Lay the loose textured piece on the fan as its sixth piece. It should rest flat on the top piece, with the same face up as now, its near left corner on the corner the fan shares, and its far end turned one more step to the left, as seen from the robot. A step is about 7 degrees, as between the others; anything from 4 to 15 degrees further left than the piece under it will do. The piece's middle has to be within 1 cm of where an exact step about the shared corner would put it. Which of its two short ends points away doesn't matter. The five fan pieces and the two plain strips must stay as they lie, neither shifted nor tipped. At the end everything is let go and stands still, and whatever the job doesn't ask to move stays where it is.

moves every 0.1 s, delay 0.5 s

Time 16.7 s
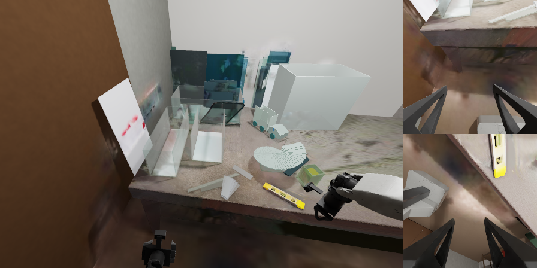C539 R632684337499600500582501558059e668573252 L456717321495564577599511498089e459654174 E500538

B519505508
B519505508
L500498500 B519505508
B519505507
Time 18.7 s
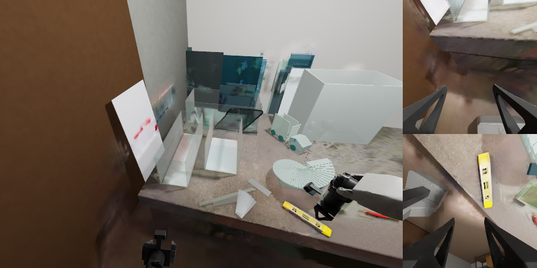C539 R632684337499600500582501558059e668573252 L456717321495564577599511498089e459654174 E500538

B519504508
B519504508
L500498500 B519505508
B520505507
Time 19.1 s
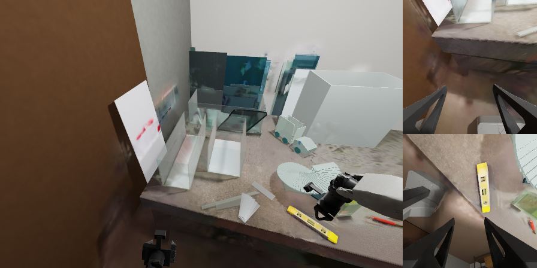C539 R632684337499600500582501558059e668573252 L456717321495564577599511498089e459654174 E500538

B520505507
B520505508
B520505508
B519505508
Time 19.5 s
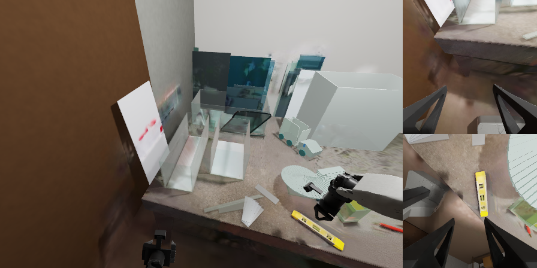C539 R632684337499600500582501558059e668573252 L456717321495564577599511498089e459654174 E500538

B519505507
B519504507
B519504507
B520504508
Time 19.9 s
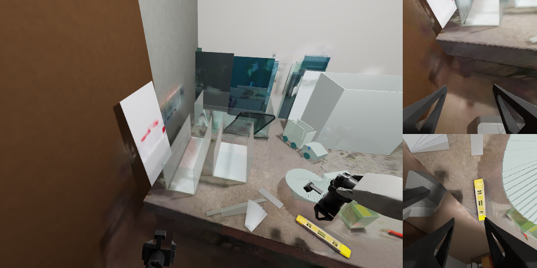C539 R632684337499600500582501558059e668573252 L456717321495564577599511498089e459654174 E500538

B520505508
B520505508
B520505508
L500498500 B519505507
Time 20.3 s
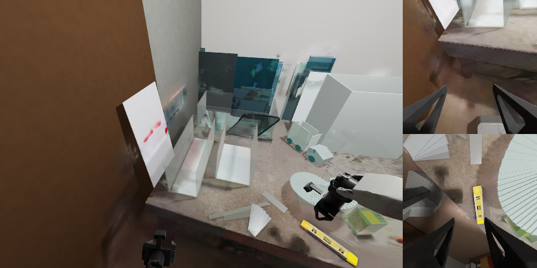C539 R632684337499600500582501558059e668573252 L456717321495564577599511498089e459654174 E500538

B519505507
B519505507
L500498500 B519504507
B520504508
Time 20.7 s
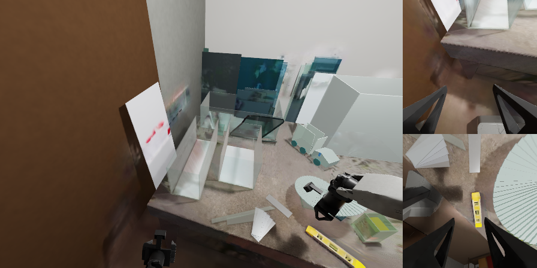C539 R632684337499600500582501558059e668573252 L456717321495564577599511498089e459654174 E500538

B520504508
L500498501 B520505508
B520505508
B519505507
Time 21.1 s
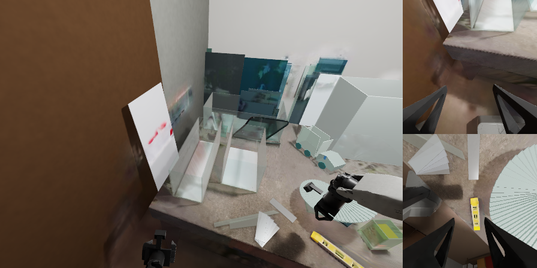C539 R632684337499600500582501558059e668573252 L456717321495564577599511498089e459654174 E500538

B519505507
B519504507
B519504507
B520504508
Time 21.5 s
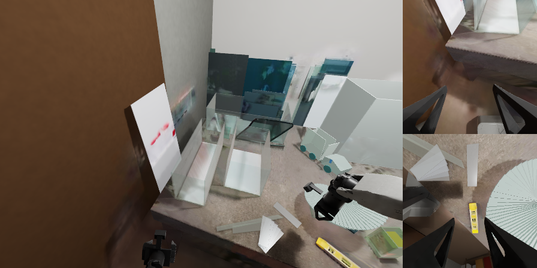C539 R632684337499600500582501558059e668573252 L456717321495564577599511498089e459654174 E500538

B520505508
B520505508
B520505508
B519505507
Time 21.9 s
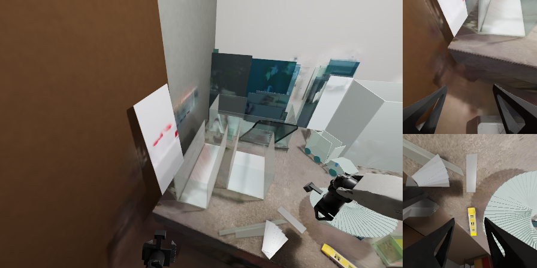C539 R632684337499600500582501558059e668573252 L456717321495564577599511498089e459654174 E500538

B514503505
B509502503
B505502501
hold
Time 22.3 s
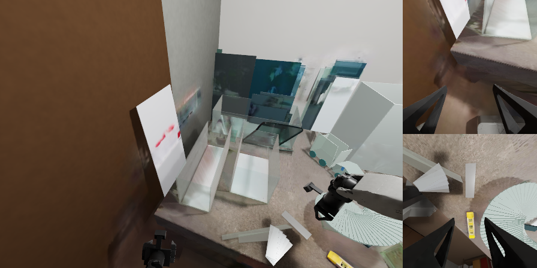C539 R632684337499600500582501558059e668573252 L456717321495564577599511498089e459654174 E500538

hold
hold
L500498500
R495511507 L500498500
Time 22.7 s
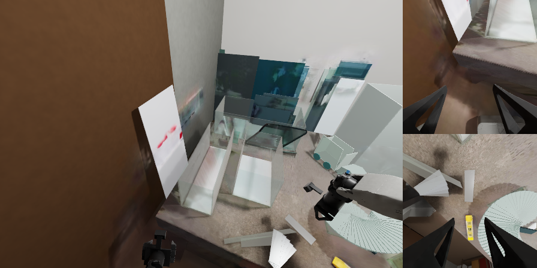C539 R632684337499600500582501558059e668573252 L456717321495564577599511498089e459654174 E500538

R490523515
R488525516
R481528512499500501500e485529515
R485531513e484535511
R491532509e485534508
R491542505497502499500e481535511 L500498500
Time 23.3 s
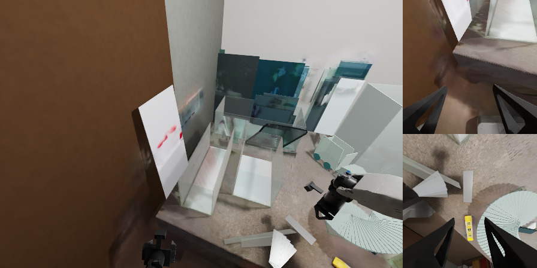C539 R634687341501600501583499556059e666574254 L456717321495564577599511498089e459654174 E500538

R489549502497502500500e478535514
R487534500
R489527500
R491525505
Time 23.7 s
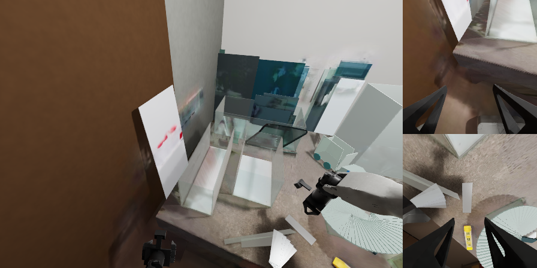C539 R628693349499600503583499556059e661582261 L456717321495564577599511498089e459654174 E500538

R498516507
R496516503e489516502
R493518501e489517502
R496523496498501500500
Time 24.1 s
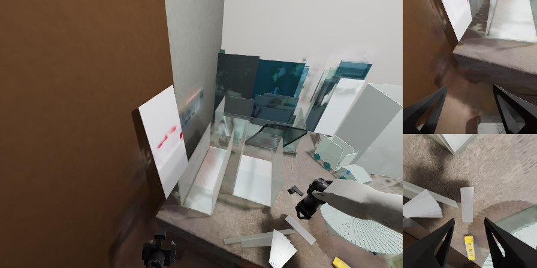C539 R624709347499600499583502556059e655592264 L456717321495564577599511498089e459654174 E500538

R496516493
R496510498
R497508501
R497508502
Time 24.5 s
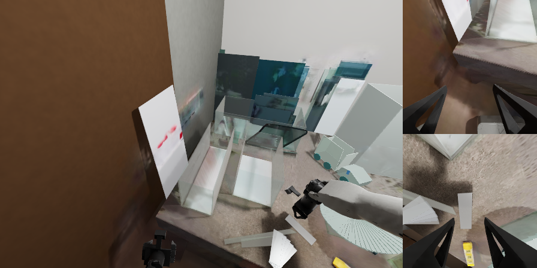C539 R625712352500600502584499555059e652596266 L456717321495564577599511498089e459654174 E500538

R495507500
R495506500
R497506499
R497507499
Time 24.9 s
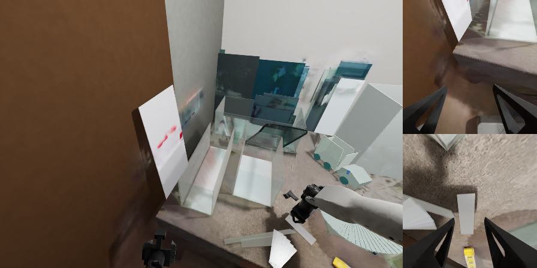C539 R625720350500600499584500554059e649601267 L456717321495564577599511498089e459654174 E500538

R497506498
R496504498
R497501498
R498500499
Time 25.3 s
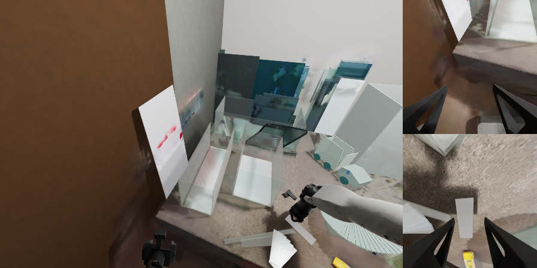C539 R624722352500600500584500554059e648602268 L456717321495564577599511498089e459654174 E500538

R498500499
R498500499
R498500499
hold
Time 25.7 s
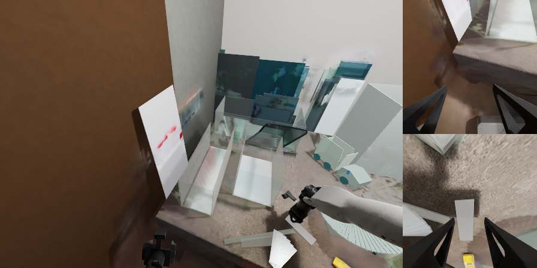C539 R624723352500600500584500554059e647603268 L456717321495564577599511498089e459654174 E500538

hold
hold
hold
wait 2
R500498500
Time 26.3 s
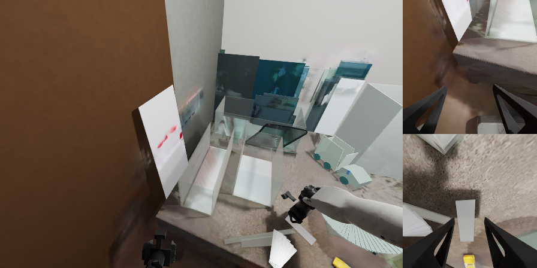C539 R624724351500600500584500554059e647603268 L456717321495564577599511498089e459654174 E500538

R498501497
R497503494
R498508495
R498510497
R499507500
R499505500
R500505500
R500506500
R499505499e496506498
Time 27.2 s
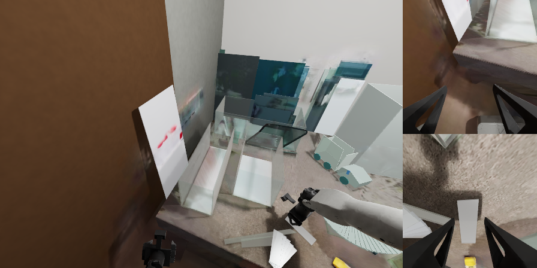C539 R623727350500600500584500554059e646604268 L456717321495564577599511498089e459654174 E500538

R499504500e496507497
R500507498
R501504498 L500498500
R500502498500500499495
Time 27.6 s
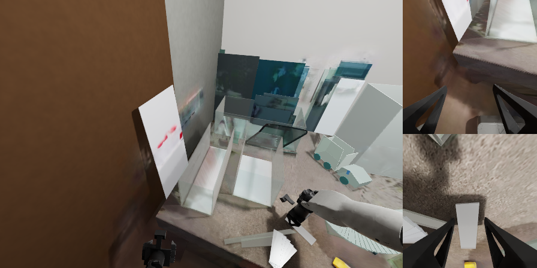C539 R623729350500600500584500554059e644606268 L456717321495564577599511498089e459654174 E500538

R500502497500500498495
R501502498500500498490
R501502499501499499490
R503502499501499499490
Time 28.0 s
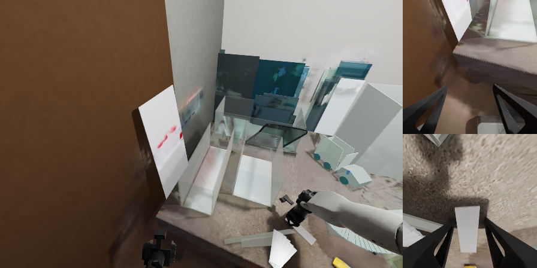C539 R623731351498600500584501554059e643608268 L456717321495564577599511498089e459654174 E500538

R504502499501499498490
R504502499501499498490
R504502500501499498495
R505502499501499498495
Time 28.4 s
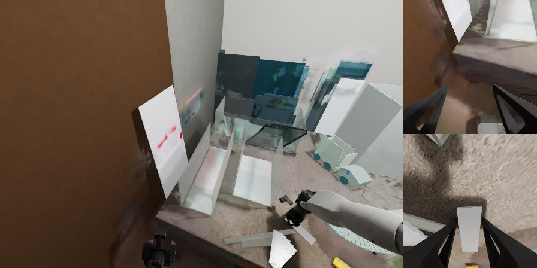C539 R622731350498600499585502553048e643608268 L456717321495564577599511498089e459654174 E500538

R504502500501499498495
R505502500501499498505
R505502500
R504502500
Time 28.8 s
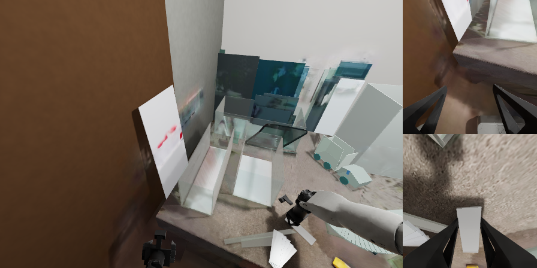C539 R621731350498600499585503553043e643608268 L456717321495564577599511498089e459654174 E500538

R504502500
R505502499
R505502500
R504502500
R504502500
R505502500
R505502500
R505502499
R504502500
R504490499501502498500
R503477497501505498500
R495474492500512500500
R496475490500518500500
R489483485499518500500
R480491476497517502500e510494489
R474493475498517502500
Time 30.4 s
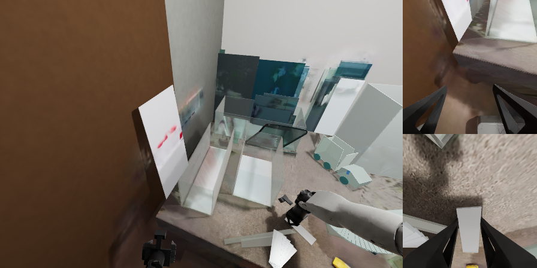C539 R620729350500600500586500552043e644608266 L456717321495564577599511498089e459654174 E500538

R470490481500517501500
R468494480500517501500
R467499476499517502500e502500495
R478501483498509502500e502494502
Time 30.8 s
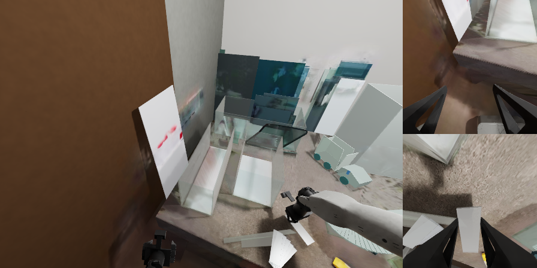C539 R616722345501600500596499527043e648608261 L456717321495564577599511498089e459654174 E500538

R482496491499508501500
R484489504502513500500
R480492499502511502500
R482498493500510502500
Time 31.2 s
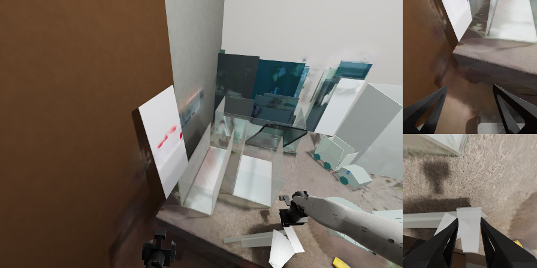C539 R604721337501600500600499501043e649610257 L456717321495564577599511498089e459654174 E500538

R485502490499510501500e498501501
R484500494500509501500e498500502
R488496499500506501500
R490494505501506502500
